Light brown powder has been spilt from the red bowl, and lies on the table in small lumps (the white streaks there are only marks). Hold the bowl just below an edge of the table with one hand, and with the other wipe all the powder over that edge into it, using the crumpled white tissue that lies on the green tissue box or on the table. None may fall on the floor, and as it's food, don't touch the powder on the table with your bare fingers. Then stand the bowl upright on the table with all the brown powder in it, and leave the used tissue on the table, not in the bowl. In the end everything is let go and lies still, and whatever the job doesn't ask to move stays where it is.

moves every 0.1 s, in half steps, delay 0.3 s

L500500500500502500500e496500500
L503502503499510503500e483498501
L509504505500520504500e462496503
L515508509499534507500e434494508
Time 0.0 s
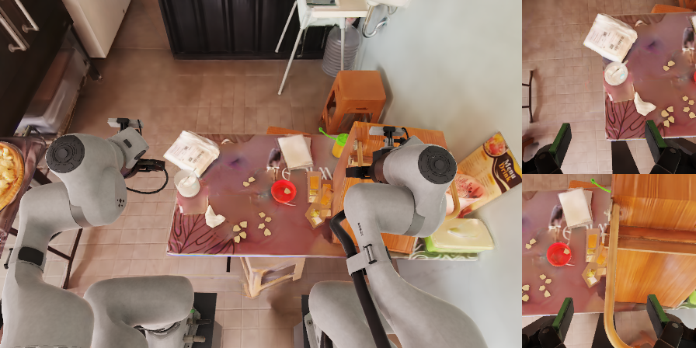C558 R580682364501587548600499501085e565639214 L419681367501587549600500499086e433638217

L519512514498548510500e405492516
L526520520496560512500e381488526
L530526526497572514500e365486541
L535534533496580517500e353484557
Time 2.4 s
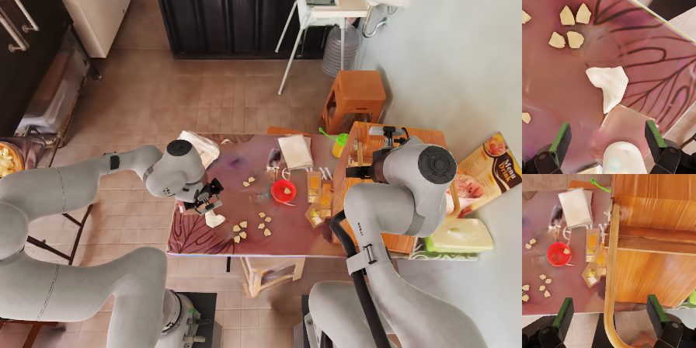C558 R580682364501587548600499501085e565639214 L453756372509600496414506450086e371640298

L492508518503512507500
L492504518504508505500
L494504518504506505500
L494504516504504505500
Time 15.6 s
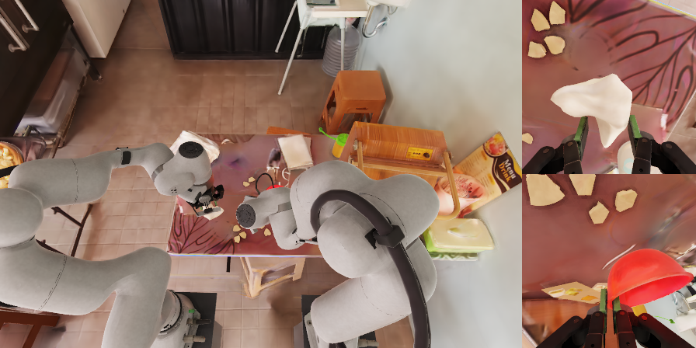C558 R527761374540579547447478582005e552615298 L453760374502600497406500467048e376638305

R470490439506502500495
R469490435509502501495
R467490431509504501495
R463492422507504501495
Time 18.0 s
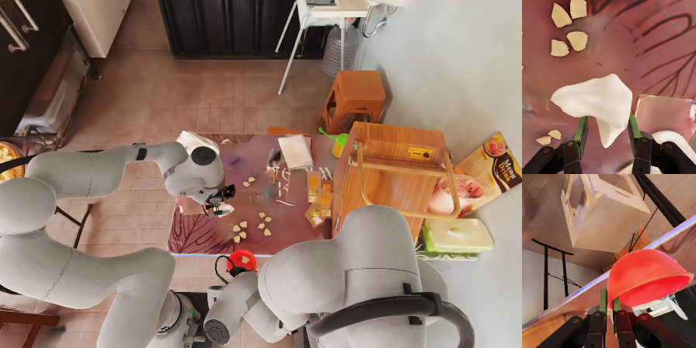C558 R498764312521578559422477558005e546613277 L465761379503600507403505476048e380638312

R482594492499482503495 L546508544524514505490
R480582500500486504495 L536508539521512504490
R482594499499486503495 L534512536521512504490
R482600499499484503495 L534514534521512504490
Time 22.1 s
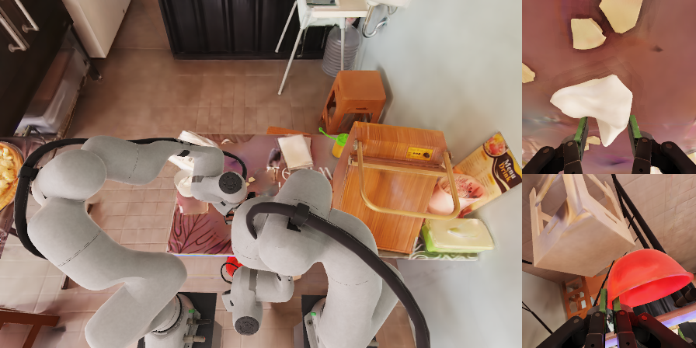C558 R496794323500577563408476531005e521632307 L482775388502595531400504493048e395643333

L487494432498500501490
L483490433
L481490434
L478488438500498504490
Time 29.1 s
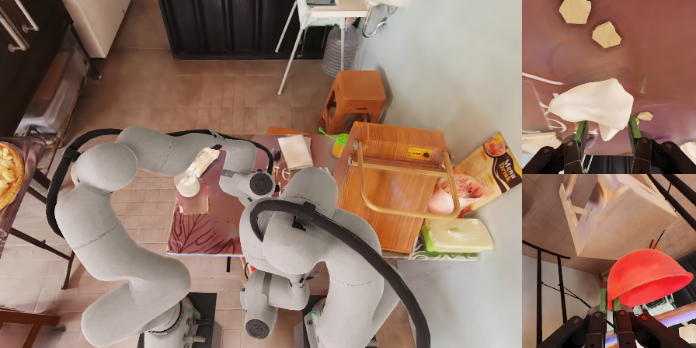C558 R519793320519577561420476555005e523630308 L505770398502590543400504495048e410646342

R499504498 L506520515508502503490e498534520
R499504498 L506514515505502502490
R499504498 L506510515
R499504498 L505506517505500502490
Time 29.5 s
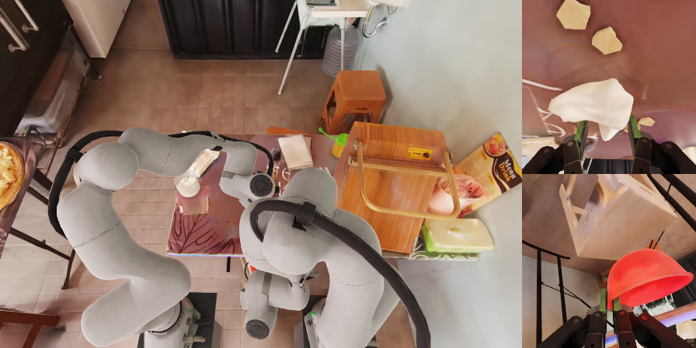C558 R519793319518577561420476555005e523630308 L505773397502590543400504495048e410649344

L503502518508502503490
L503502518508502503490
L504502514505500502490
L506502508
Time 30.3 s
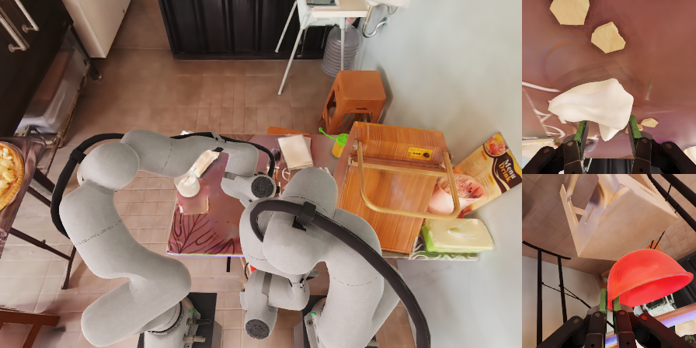C558 R519793319518577561420476555005e523630308 L506774399501589545400504495048e409652346

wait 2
L499502481
L502504462
L501504445
L499502431498502501490
L494502424e492488490
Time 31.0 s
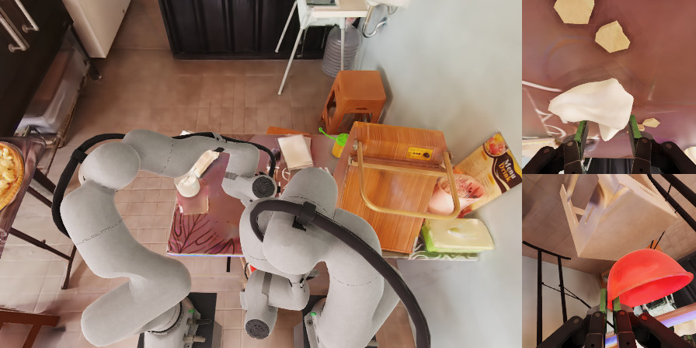C558 R519793319518577561420476555005e523630308 L506774399501589545400504495048e409652346

L489502422e489486489
L485498422497500503460
L483498423497500503460
L481498423496500502460
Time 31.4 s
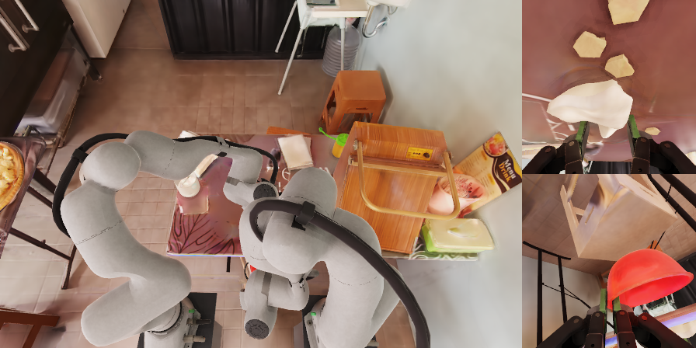C558 R518794319519577561420476555005e523630308 L508775392502590544400505496046e410652346

L480496426496500502460
L478496427499500503460
L477494425499500503460
L477494425
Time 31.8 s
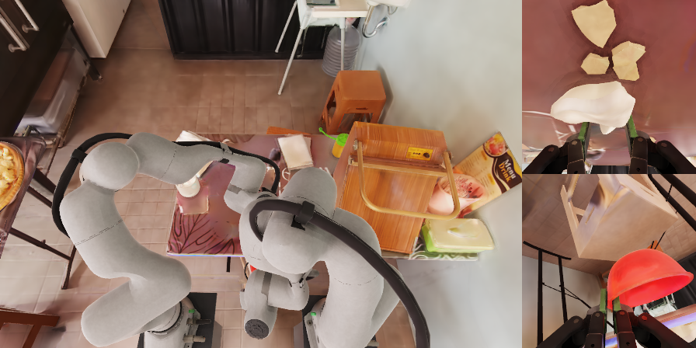C558 R519794319519577560420476555005e523630308 L509776382502590543400504496041e410651346

L477494425e493478483
L476494428500500504490e494480485
L477494429
L479494429
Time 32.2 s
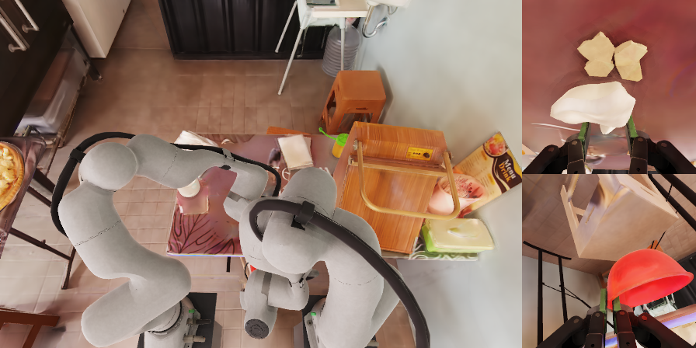C558 R519794319519577560420476555005e523630308 L509776373502591542400505496041e409650345

L480494430499500503490
L480494430
L479494433
L478494448
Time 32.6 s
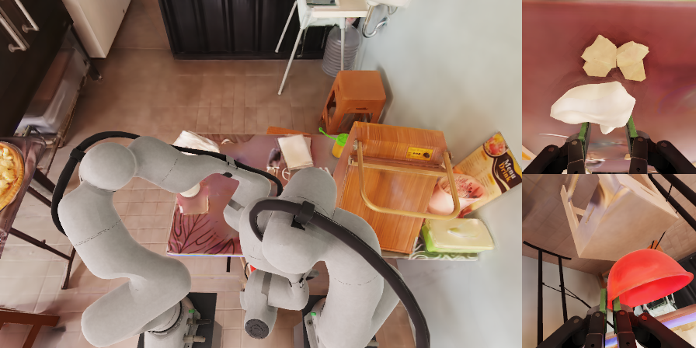C558 R519794319519577560420476555005e523630308 L508776363502591541400504496041e410649345

L479494455499500503490
L481494460
L480494463
L481494465
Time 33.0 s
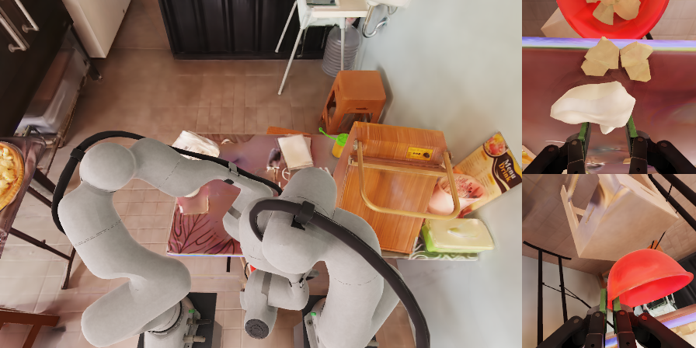C558 R519794319519577560420476555005e523630308 L508776355503591541400505496041e410649344

L480496472
L480496474e499490492
L480496474e500490494
L483496470
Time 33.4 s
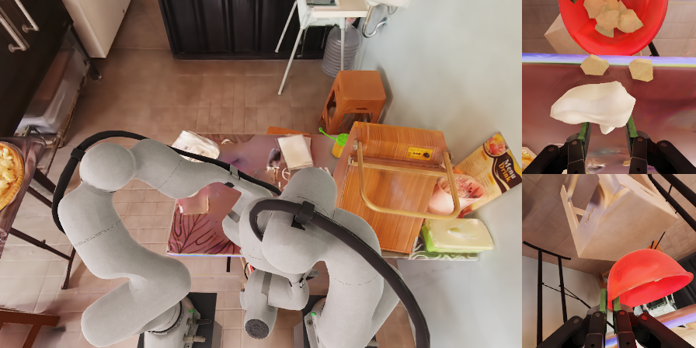C558 R519794319519577561420476555005e523630308 L508776351503592540400505496041e410649344

L484496468
L486496471
L486498478
L487498484
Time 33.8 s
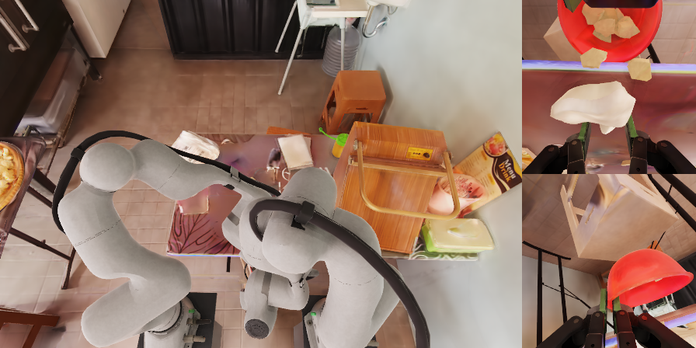C558 R519794319519577561420476555005e523630308 L508776349503591541400505496041e410649344

L488498486
L488498486
L488498486
L488498488
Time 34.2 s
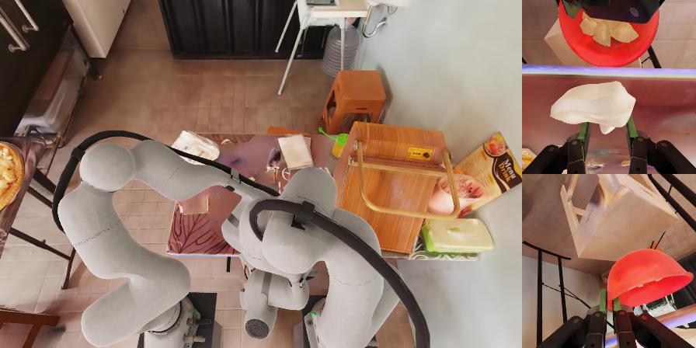C558 R519794319519577561420476555005e523630308 L507776348503591541400505496041e411648344

L490498491
L490498496
L491498499
L494498502
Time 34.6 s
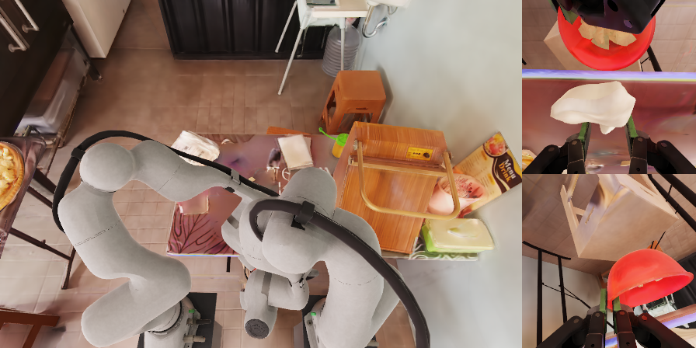C558 R519794319519577561420476555005e523630308 L507776346502591541400504496041e411648344

L496498502
hold
hold
hold
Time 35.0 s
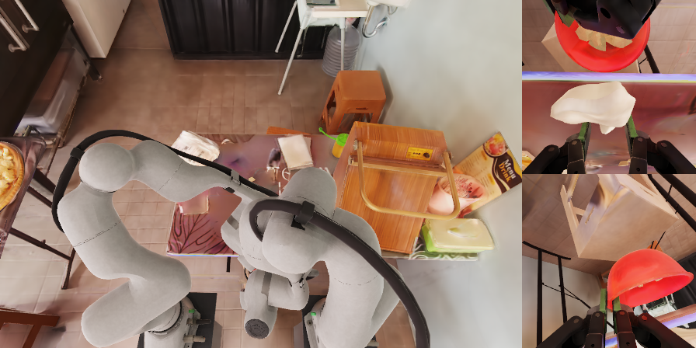C558 R519794319519577561420476555005e523630308 L506776346501591541400503496041e411648344

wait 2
L500478515498500501490
L497454529
L492434568496502502490
L484424602
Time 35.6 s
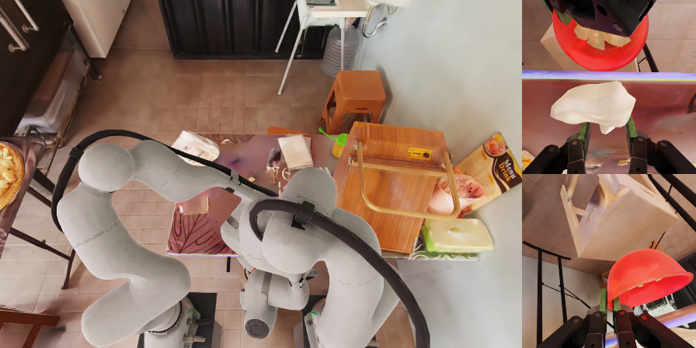C558 R519794319519577561420476555005e523630308 L506775346501591541400503495041e410647343

L483446615494504502490
L485468615494504502490
L490488606494504502490
L500498574496504502490
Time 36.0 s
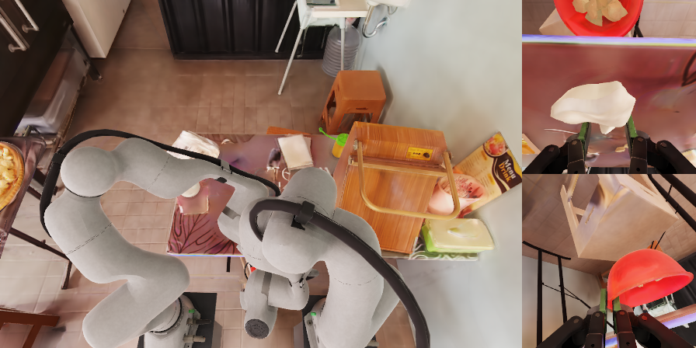C558 R519794319519577561420476555005e523630308 L503765357499592540400502494041e403644338

L501506571494504502490
L501510575494506500490
L499510591494506500490
L503512575494504500490
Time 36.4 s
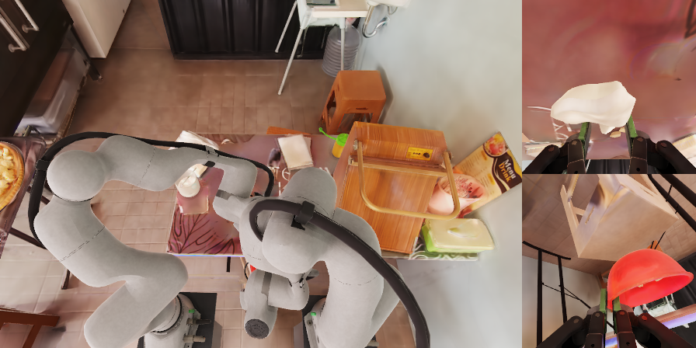C558 R519794319519577561420476555005e523630308 L500762370498592539400500494041e399643335

L504512576493504499490
L505514580491504499490
L503516590491506499490
L507518573491506499490
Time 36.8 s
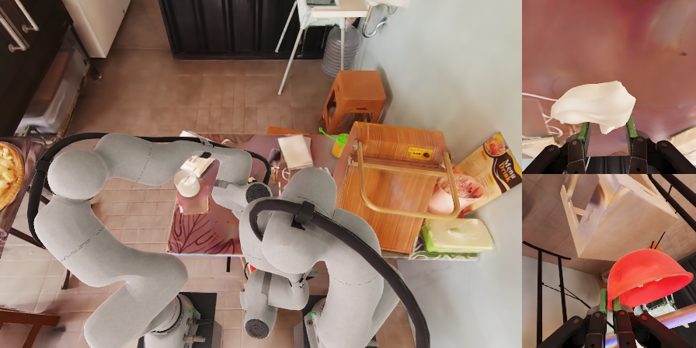C558 R519794319519577561420476555005e523630308 L498762381497592539400499494041e398644336

L507520575493504499490
L507522579493504499490
L505522591491504499490
L507520575491506499490
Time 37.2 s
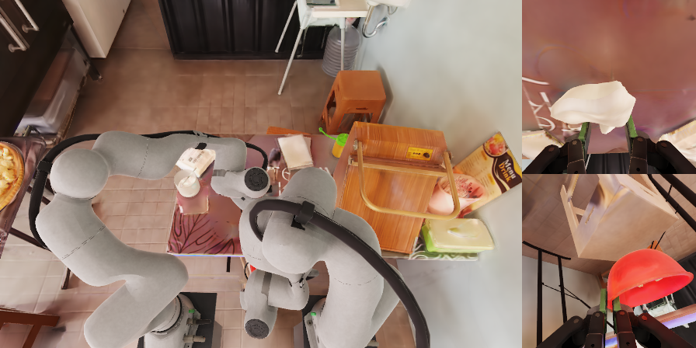C558 R519794319519577561420476555005e523630308 L496762392496593538400498494041e398647337

L507522579491506499490
L505524585493506499490
L502526594494504500490
L504526576494504500490
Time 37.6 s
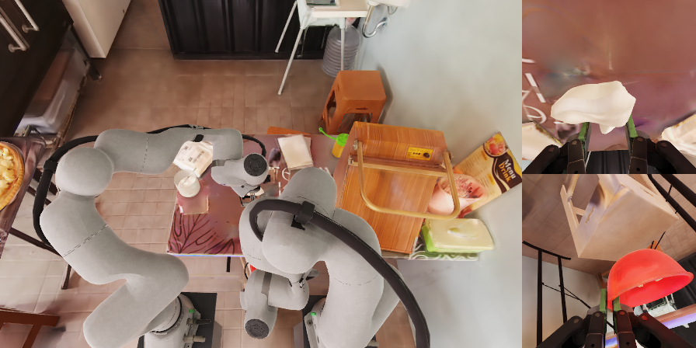C558 R519794319519577561420476555005e523630308 L494762403495593536400497495041e398650340

L504528578492504501490
L502528584492504501490
L499528596492504501490
L500528578493504503490
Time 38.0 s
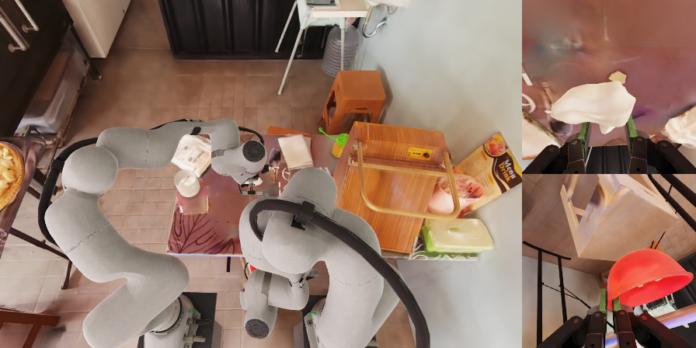C558 R519794319519577561420476555005e523630308 L493762415495593536400497495041e399653343

L496530580493504503490
L496534584493504503490
L492534596492504506490
L493534577492502506490
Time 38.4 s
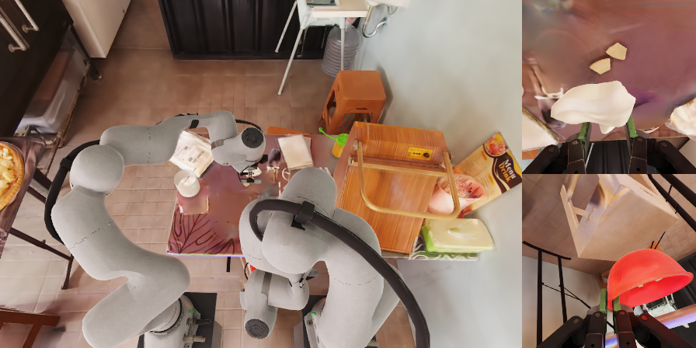C558 R519794319519577561420476555005e523630308 L492761426495594535400497496041e401657346

L496554573492502506490
L495572571492504506490
L496568554493504505490
L499578535493502503490
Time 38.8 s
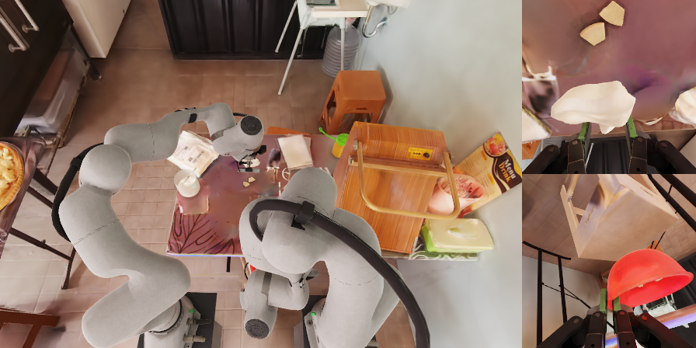C558 R519794319519577561420476555005e523630308 L490761438495594534400496496041e403662349

L501586517494502502490
L500582511497504503490
L500574511
L502556514e507552517
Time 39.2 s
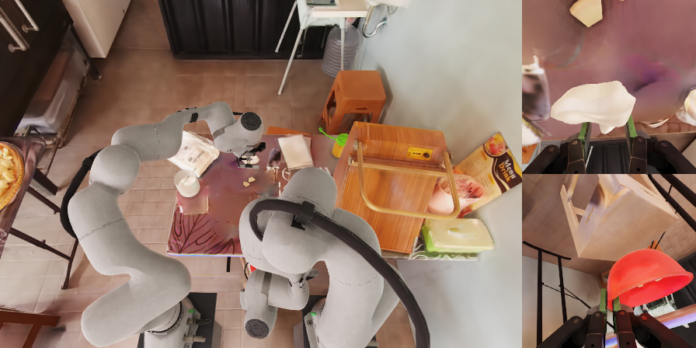C558 R519794319519577561420476555005e523630308 L490767444495595532400496496041e406667352

L503542518e505544513
L503532518
L502528516
L502524514502502504536
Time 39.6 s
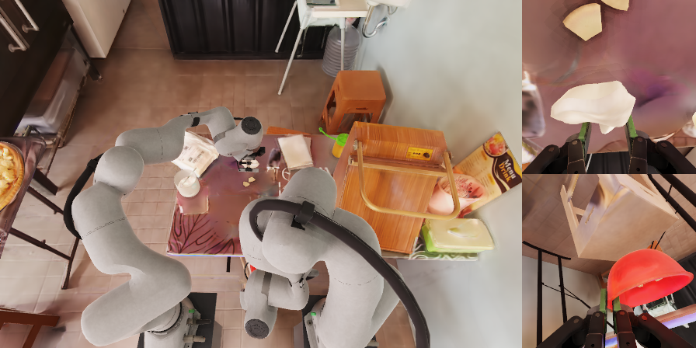C558 R519794319519577561420476555005e523630308 L489774443494595530400495497041e406671353

L501524513502502504536
L502524510500502504536
L500520506499502503528
L500512504499502503519
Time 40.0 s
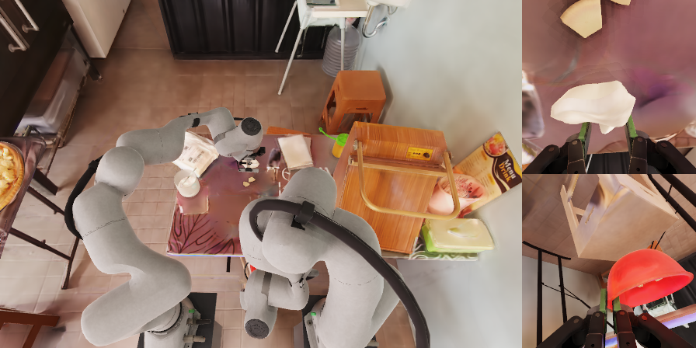C558 R519794319519577561420476555005e523630308 L490775444495595531400495497045e406673353

L497504503499500503510
L496478495492498501500
L498456490486498497500
L501446487474496494500e495496498
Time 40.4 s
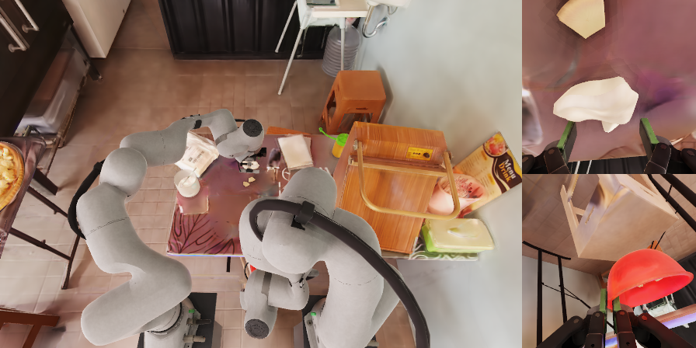C558 R519794319519577561420476555005e523630308 L490778445494595530400495498076e407676354

L499444487466496492500
L496454491459496489500
L500466494453494487500
L503478497457494485500
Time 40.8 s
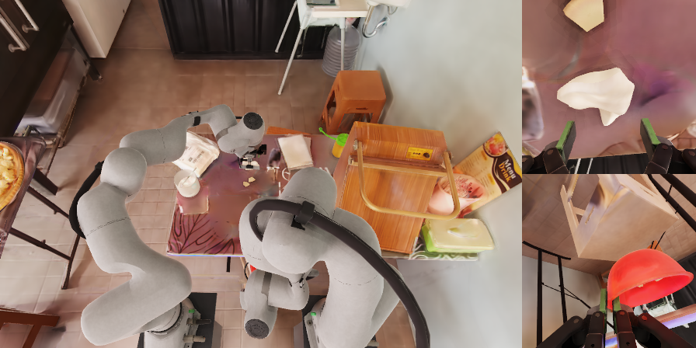C558 R519794319519577561420476555005e523630308 L490773445493597524400494497077e407676355

L510484498464496487500
L516490498476498488500
L517492495484498492500
L516490496491498493500
